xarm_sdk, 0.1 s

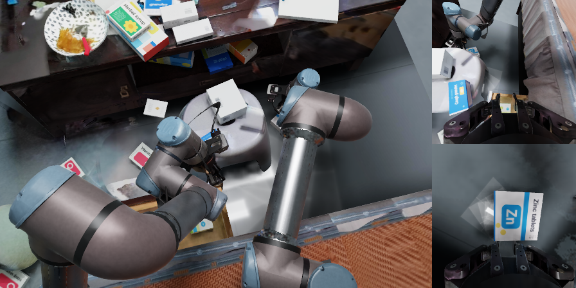R 696 -431 28, 12 17 -98, -54 84 8, 33. L 382 -84 423, -20 -33 -92, -97 -6 24, 32. Camera 67 2 1695, 31 -8 -95, -24 -97 0
right.set_servo_cartesian([695.9, -431.4, 28.1, 175.2, 10.9, -147.9])
right.set_gripper_position(316)
left.set_servo_cartesian([382.2, -84.4, 423.3, 165.6, -17.9, -82.1])
left.set_gripper_position(314)

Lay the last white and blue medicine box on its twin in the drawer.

right.set_servo_cartesian([683.2, -447.0, 30.1, 175.9, 8.8, -152.8])
right.set_gripper_position(315)
left.set_servo_cartesian([381.0, -98.7, 403.6, 165.6, -17.9, -82.1])
left.set_gripper_position(308)
